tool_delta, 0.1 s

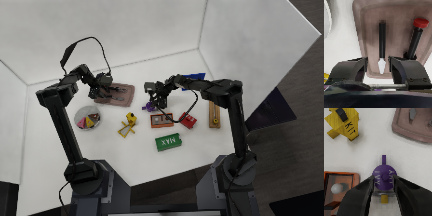R -62 876 498, -60 80 -8, -14 0 99, 27. L -317 885 559, 37 92 -8, 19 1 98, 34. Camera 942, -1 88 47, 100 1 0

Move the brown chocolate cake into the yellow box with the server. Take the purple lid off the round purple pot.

R506503498500502500501 L500507498498501500501
